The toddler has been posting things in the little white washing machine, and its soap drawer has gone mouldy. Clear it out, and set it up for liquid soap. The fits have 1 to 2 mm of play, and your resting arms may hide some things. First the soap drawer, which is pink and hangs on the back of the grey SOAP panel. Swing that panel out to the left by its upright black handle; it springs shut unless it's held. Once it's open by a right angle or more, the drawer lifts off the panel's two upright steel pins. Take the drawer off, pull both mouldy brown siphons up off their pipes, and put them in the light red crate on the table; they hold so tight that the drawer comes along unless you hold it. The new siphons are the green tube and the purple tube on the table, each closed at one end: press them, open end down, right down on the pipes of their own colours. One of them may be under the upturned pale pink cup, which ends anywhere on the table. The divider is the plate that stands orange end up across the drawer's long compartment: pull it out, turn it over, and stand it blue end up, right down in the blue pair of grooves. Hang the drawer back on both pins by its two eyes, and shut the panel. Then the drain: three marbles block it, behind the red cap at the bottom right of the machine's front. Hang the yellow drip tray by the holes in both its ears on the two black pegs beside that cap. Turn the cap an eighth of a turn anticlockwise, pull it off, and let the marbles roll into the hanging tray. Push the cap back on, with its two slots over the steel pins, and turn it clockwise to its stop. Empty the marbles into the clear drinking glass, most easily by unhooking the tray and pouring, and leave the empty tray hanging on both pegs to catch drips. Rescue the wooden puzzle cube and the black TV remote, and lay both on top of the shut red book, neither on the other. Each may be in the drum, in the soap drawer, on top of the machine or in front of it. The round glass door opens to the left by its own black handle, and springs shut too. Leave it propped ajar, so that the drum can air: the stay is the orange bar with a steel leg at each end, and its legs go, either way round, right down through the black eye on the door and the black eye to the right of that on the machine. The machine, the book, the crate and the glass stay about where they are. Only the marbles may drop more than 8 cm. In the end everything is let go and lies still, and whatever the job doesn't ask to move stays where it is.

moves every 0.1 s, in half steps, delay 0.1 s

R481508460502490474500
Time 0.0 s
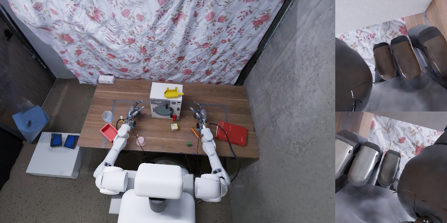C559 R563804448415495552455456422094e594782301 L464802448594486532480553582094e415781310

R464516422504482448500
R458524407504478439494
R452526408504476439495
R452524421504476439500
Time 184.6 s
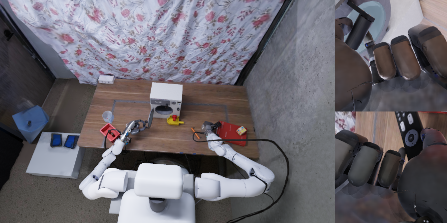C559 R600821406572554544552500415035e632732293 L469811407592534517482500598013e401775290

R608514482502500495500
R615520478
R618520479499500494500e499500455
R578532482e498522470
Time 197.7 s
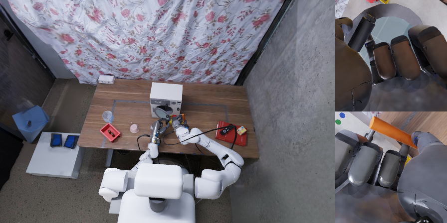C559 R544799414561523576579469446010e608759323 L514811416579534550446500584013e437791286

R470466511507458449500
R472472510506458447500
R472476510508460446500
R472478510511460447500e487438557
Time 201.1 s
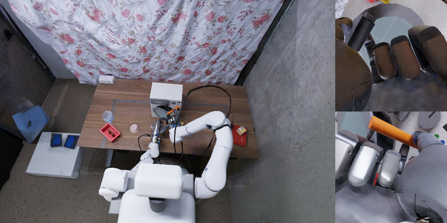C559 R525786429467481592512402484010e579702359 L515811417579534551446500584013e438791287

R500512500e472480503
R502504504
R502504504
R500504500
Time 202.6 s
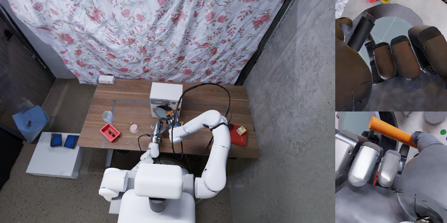C559 R525790429467481592512402484010e573700360 L515811417579534551446500584013e438791287

R501518502
R501506502
R501504502
R501504502
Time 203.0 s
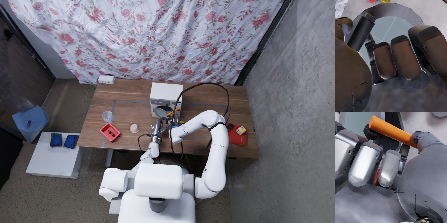C559 R525792429467481592512402484010e571700360 L515811417579534551446500584013e438791287

R501504502
R501504502
R501504502
R501504502
R501504502
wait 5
R500502500500500500510
R500502500500500500510
R501502502500500500517
R499502498500500500514
R513504473500500500507e500492500 L497500499500500500511
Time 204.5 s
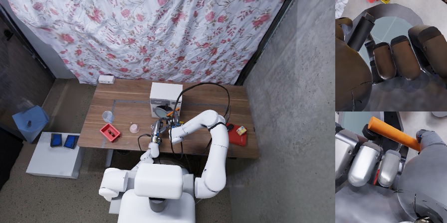C559 R525792429467480592512402484021e571700360 L515811417579534551446500584013e438791287

R527506448e510494497 L496498497500500500511
R550498431 L494498497500500500516
R569488425 L491498496500502500512
R580466445 L475492486498502501506
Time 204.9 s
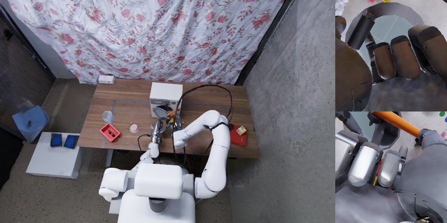C559 R532792419467480592513402483027e575698359 L514810416579534551446500584029e437791286

R581446465 L460484476
R548454488e532440474 L444478457
R519480497e502470490 L435476444
R502496499 L427486434
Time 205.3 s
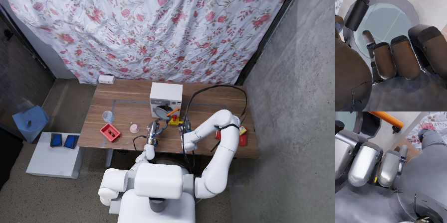C559 R544785413467480592513402484027e585690355 L506806410579534550446500584031e430789279

L424496432
L453504457
L481504485
L499496498
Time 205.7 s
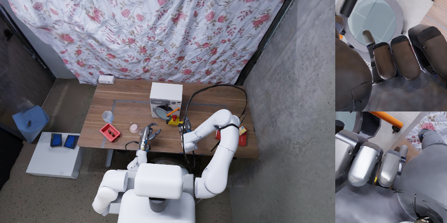C559 R544785413467481592512402484027e584689355 L495806400579535550446500584031e421784268

L498496501
hold
hold
hold
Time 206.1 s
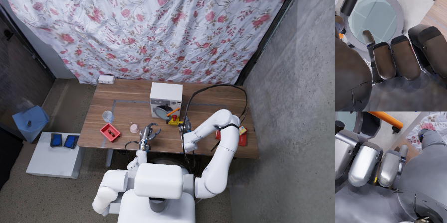C559 R544785413467480592512402484027e584689355 L495806400579535550446500584032e421784268

hold
hold
hold
hold
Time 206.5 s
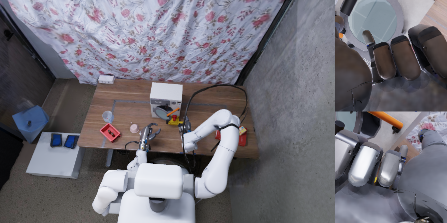C559 R544785413467480592512402484027e584689355 L494805400579535550446500584032e421784268

hold
hold
hold
hold
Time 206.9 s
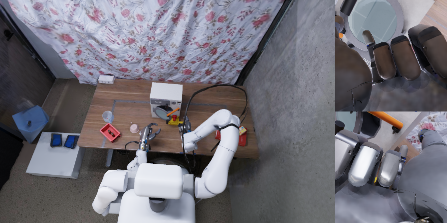C559 R544785413467480592512402484027e584689355 L494805400579535550446500584032e421784268

hold
hold
hold
hold
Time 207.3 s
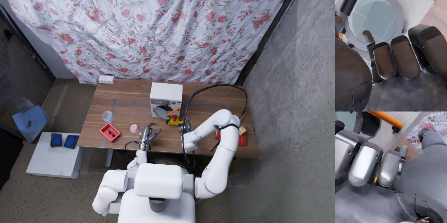C559 R544785413467480592512402484027e584689355 L494805400579535550446500584032e421784268

done
